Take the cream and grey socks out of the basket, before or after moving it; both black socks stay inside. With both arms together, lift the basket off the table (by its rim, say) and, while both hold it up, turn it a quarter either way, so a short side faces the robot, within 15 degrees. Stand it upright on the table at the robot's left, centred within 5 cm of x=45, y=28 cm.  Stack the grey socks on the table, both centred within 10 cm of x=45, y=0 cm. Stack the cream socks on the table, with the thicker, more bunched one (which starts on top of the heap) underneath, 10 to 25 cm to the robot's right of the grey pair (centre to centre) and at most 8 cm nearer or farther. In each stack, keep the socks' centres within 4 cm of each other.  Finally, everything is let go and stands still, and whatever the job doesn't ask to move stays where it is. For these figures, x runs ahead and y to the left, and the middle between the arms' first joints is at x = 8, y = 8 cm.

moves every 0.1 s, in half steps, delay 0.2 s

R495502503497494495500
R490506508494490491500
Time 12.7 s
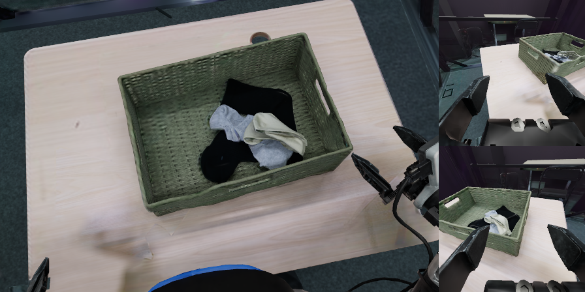C570 R559641305447528580584507553083e565646234 L426643262519523595598494482082e454651202

R481512514489480483500
R472514518486474479500
R469516520483470474494
R469518520483468474494
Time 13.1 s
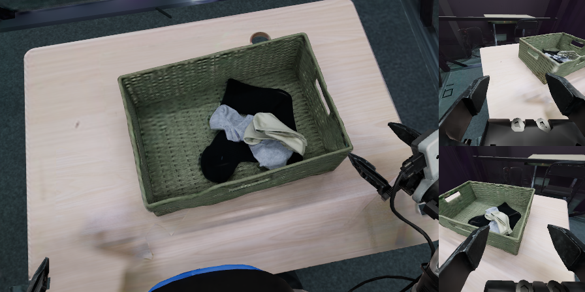C570 R557642307443537573579502561083e568643237 L426643262519523595598494482082e454651202

R470520518481470475493
R472520518483470476500
R471520520483470476500
R473520521483470474500
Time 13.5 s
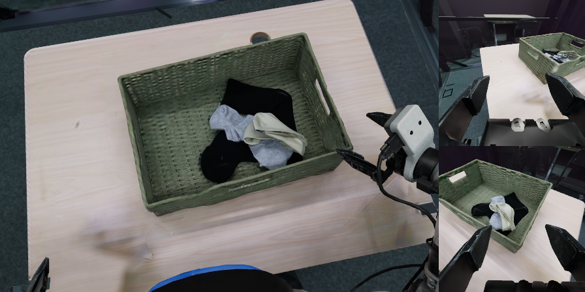C570 R551645311437553557566498575075e574637245 L426643262519523595598494482082e454651202

R473520519483470474495
R475520519481470473495e511446553
R478518518483474476494e505446552
R481514514484478480500
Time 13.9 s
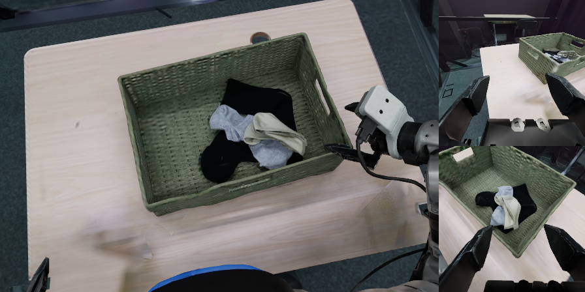C570 R545648315439570536548496588070e576629256 L426643262519523595598494482082e454651202

R481512512489482485500
R492506509494488491500
R496504509496490491500
R497500512496492491500
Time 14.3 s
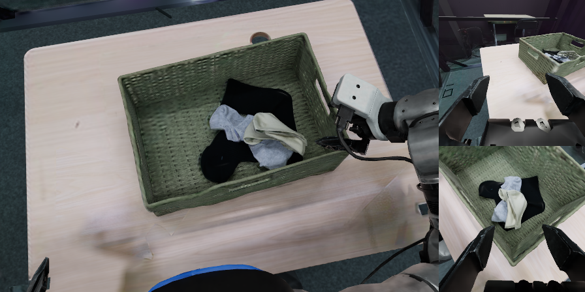C570 R542651316441577525538499593067e576624262 L426643262519523595598494482082e454651202

R493496515496490489500e494468527
R495498515496490489500e494466527
R494498511496490491500
R494498509497494497500
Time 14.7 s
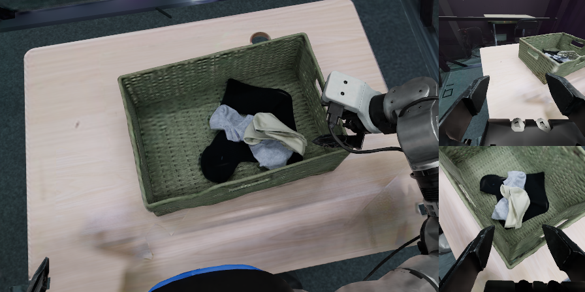C570 R540652318445582517531501595067e574621266 L426643262519523595598494482082e454651202

R500492508
R502488509
R500486508
R500486510506502501500
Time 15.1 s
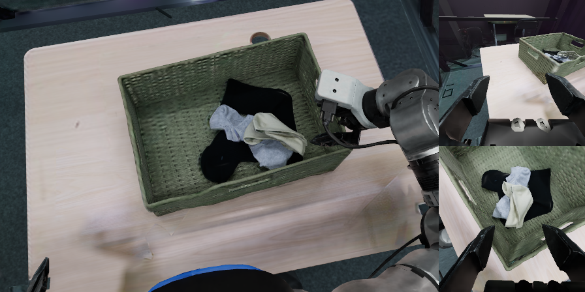C570 R540653318446583513529503596067e574619268 L426643262519523595598494482082e454651202

R500484510506502501500
R500486508506502501500
R501490506
R501494504
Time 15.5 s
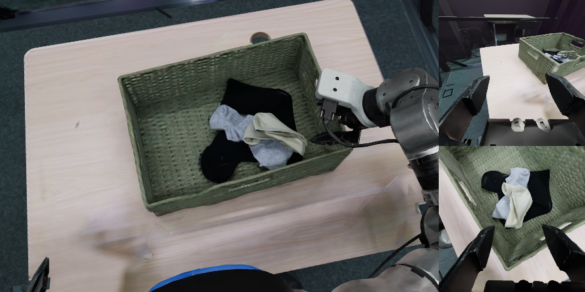C570 R540652318446583515529502596067e574619268 L426643262519523595598494482082e454651202

hold
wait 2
R491512502497500493500
R480524506497500487500
R463548509491502476500
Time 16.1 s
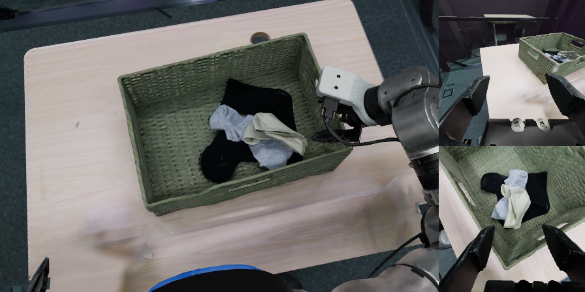C570 R540651319446583516529501596067e573619269 L426643262519523595598494482082e454651202

R452566506488502469500
R465556503489502473500
R473564500489502475500
R475570503491502476500
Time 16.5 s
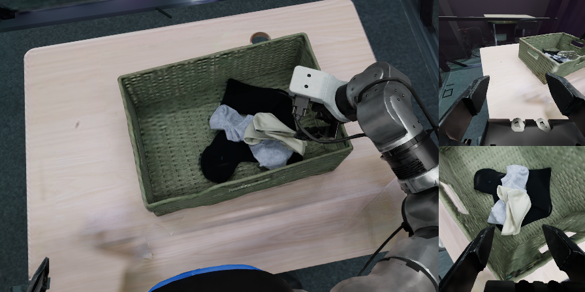C570 R532659321458590513530500595067e567621275 L426643262519523595598494482082e454651202

R477556503494502482500
R492552500497500487500
R496554501499500494500
R492552498
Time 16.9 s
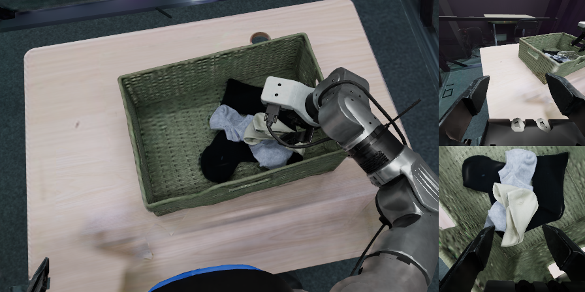C570 R529668322468594510532500595067e562624278 L426643262519523595598494482082e454651202

R495542497
R496522499500498498460
R495512497498496500460
R495506497498496500460
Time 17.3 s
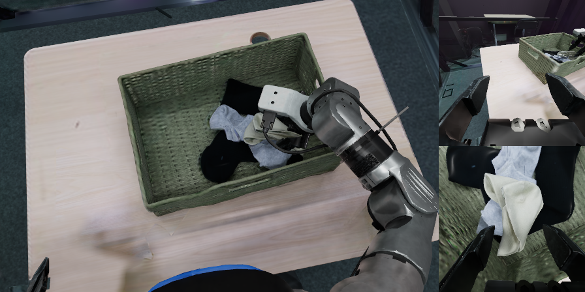C570 R529675322469594510532500595055e560626278 L426643262519523595598494482082e454651202

R495506495498498500464
R498510491496500499475
R496508491496498499478
R493508492498498500478
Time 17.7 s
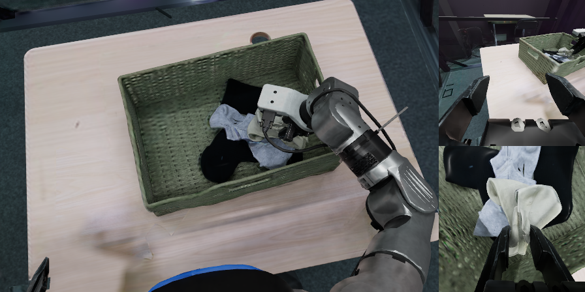C570 R529674323469594511532499595024e560627278 L426643262519523595598494482082e454651202

R495506493498498500478
R495488495
R497470495
R501438496499500504490
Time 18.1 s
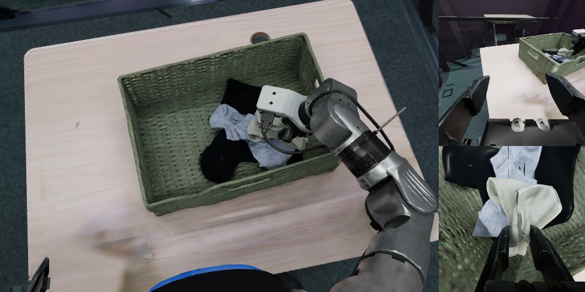C570 R528674322469595510531500595023e560625278 L426643262519523595598494482082e454651202

R506410501503504505490
R514390501509512514490
R521382498512520521490
R528380496515526528490
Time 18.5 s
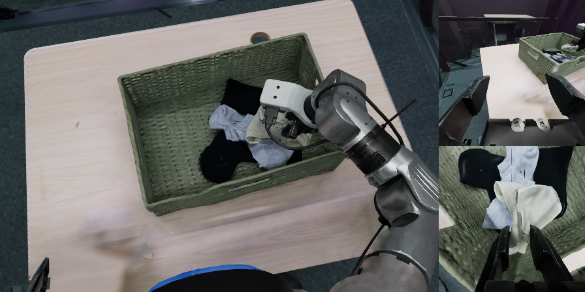C570 R530663321468594511533501594023e563622277 L426643262519523595598494482082e454651202

R526382495514526532490
R516420499511518523490e529468480
R505454503508508512490e514478491
R499480504505502505490
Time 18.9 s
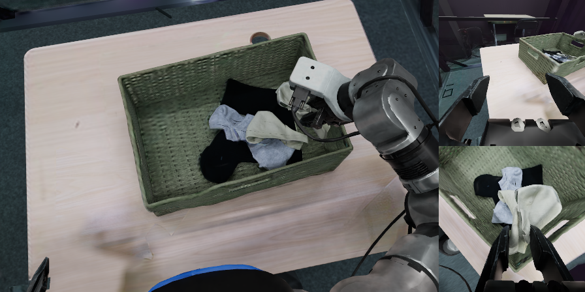C570 R535647320457588521546501589023e569616274 L426643262519523595598494482082e454651202

R499488506
R501488506
R502488509
R501490504
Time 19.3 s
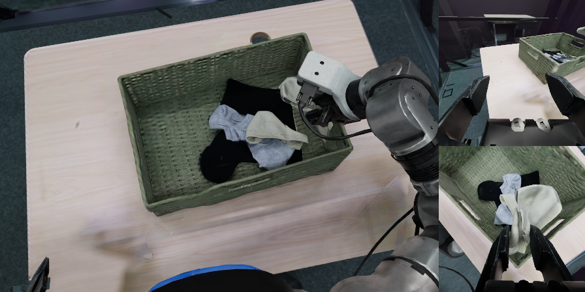C570 R534645319456587522546501589023e571615273 L426643262519523595598494482082e454651202

R501492504
R502496502
hold
hold
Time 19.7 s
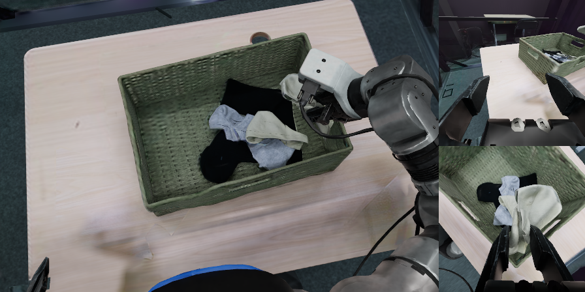C570 R535644320456587523547500588023e571614273 L426643262519523595598494482082e454651202

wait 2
R520500500498508500490
R541500501498514500490
R567500502497524497490
R575498502498528500490
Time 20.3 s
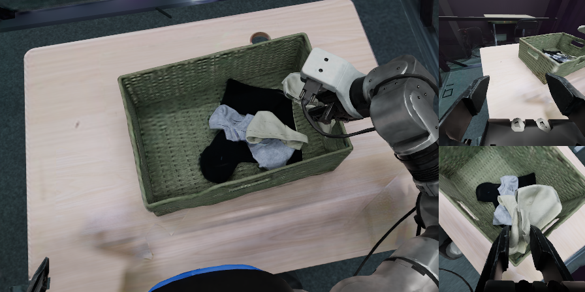C570 R538644320457587525550500586023e572614272 L426643262519523595598494482082e454651202

R573496503498526500490
R573496503498526500490
R577496504498528500490
R575498502498526500490
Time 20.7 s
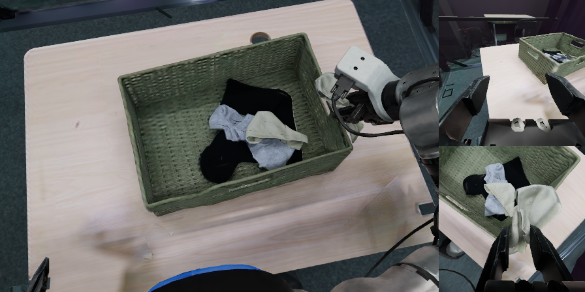C570 R553644321464588531565500576023e576612267 L426643262519523595598494482082e454651202

R575506504498528500490
R577512504498530500490
R567516504498528498490
R554536505499526496490
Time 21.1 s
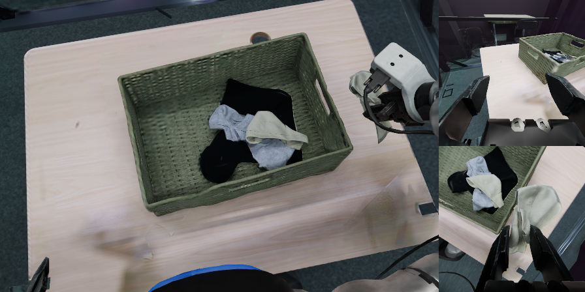C570 R564645321468589534576502565023e577612264 L426643262519523595598494482082e454651202

R541558507499526496490
R534566505498524498490
R522570505499522496490
R511576504499518496490
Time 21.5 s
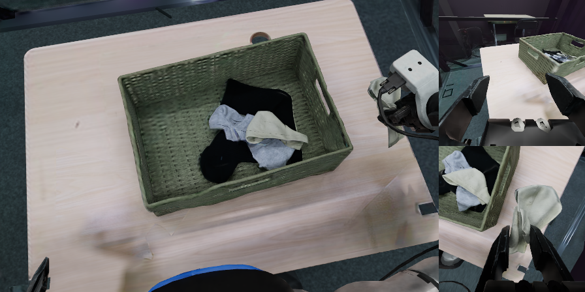C570 R571655322475589538585502552023e577617263 L426643262519523595598494482082e454651202

R503580503497516495490
R504574501499512496490
R506562501499508496490
R504554499
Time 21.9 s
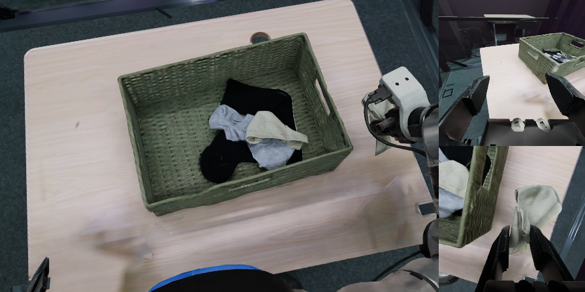C570 R571666322479590539589502545023e575624263 L426643262519523595598494482082e454651202

R504536499
R501532496
R503530497
R499532496
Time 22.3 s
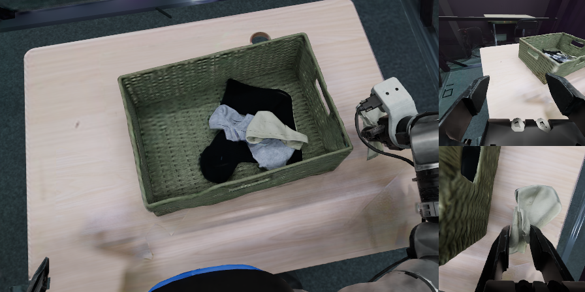C570 R571673323480589540590501543023e573628263 L426643262519523595598494482082e454651202

R501528494
R499526494
R501524494
R499524494
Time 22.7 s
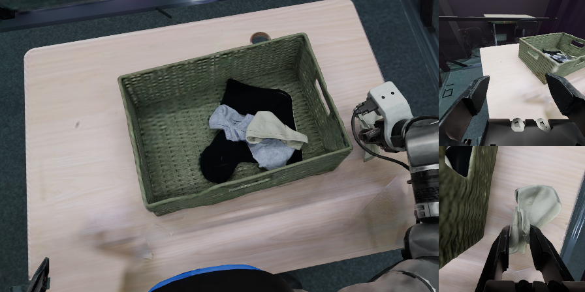C570 R571677323480589540590501543023e572630263 L426643262519523595598494482082e454651202

R499522494
R499518494
R499512494
R501510494
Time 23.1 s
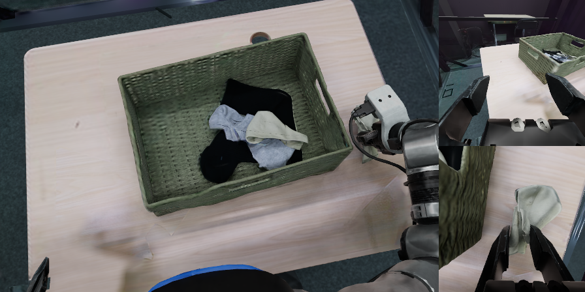C570 R571679323480589540590501543023e572631263 L426643262519523595598494482082e454651202

R499510494
R499510494
R499508494
R499506496
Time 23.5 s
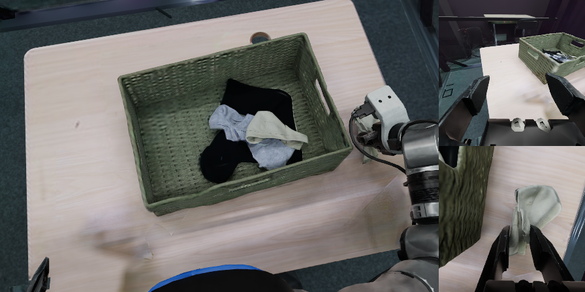C570 R571679322480590540590501543023e572631263 L426643262519523595598494482082e454651202

R498504498
hold
hold
hold
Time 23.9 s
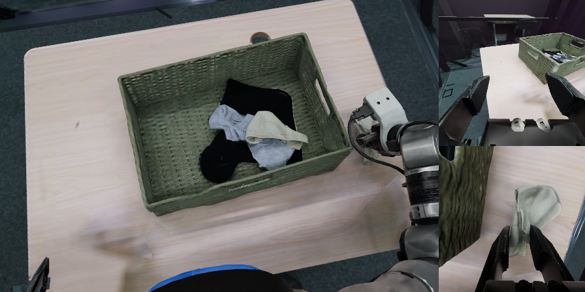C570 R571680322481590539590501543023e572631263 L426643262519523595598494482082e454651202

hold
R498498500500500500522
R500498500500500500522
R500500500500502500518
hold
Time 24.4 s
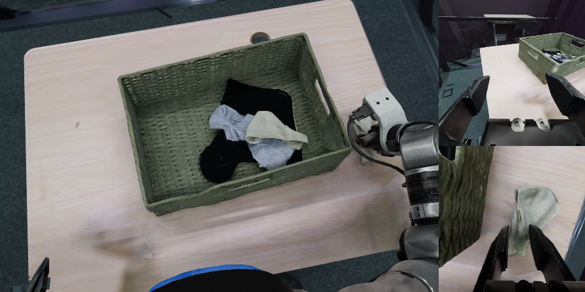C570 R571680322481590539590501544041e572631263 L426643262519523595598494482082e454651202

hold
hold
hold
R502480498
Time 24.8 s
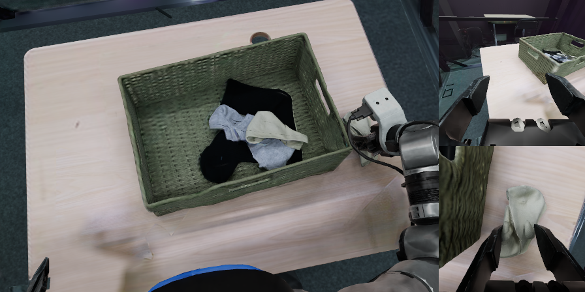C570 R571680322481590539590501543043e572631263 L426643262519523595598494482082e454651202

R503462497
R501426494500494500500
R499400494500488502500
R490386492500474500500
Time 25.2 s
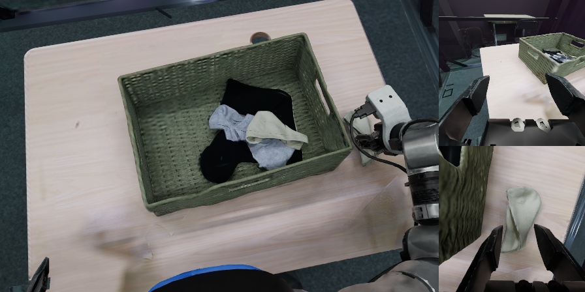C570 R572672322482590539590499544043e574626263 L426643262519523595598494482082e454651202

R478386489498462502500
R457412489496456501500
R447436491496454501500
R432468494496454501500
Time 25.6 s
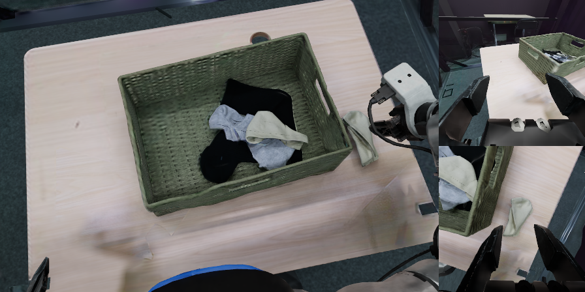C570 R568653321475590534579498562043e577617264 L426643262519523595598494482082e454651202

R427480497496454499500
R420496499496456499500
R418504499497456497500
R447508497497472497500
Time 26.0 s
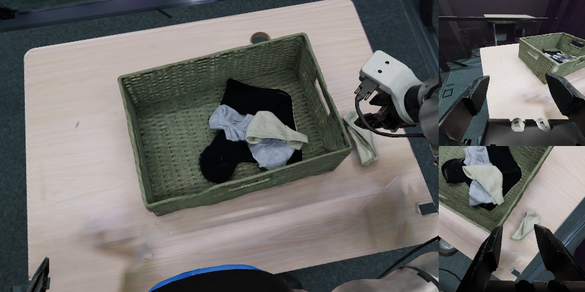C570 R556649321466590526561500579043e576613267 L426643262519523595598494482082e454651202

R447506499499472496500
R440506502498468498500
R448502503498472498500e483488523
R457506501498474498500e486486519
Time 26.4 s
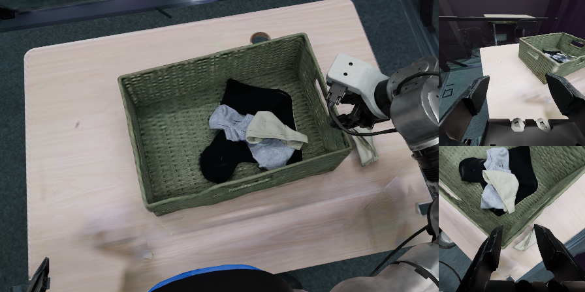C570 R545650321463591518544500590043e573613271 L426643262519523595598494482082e454651202

R460510498496476499500
R453512498496476501500
R467508499498482500500
R478508499500486500495
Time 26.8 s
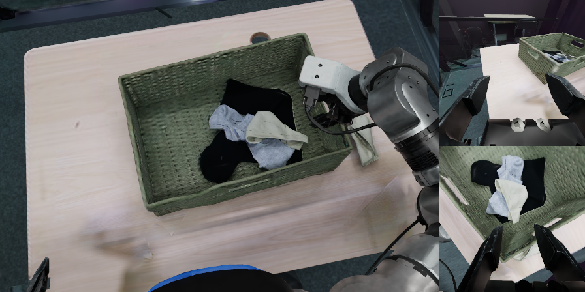C570 R537651321462592512529500596043e570613275 L426643262519523595598494482082e454651202

R484510501500486500495
R482510500500486500500
R485508501500488500500e494490507
R485506501500488500500e497488505
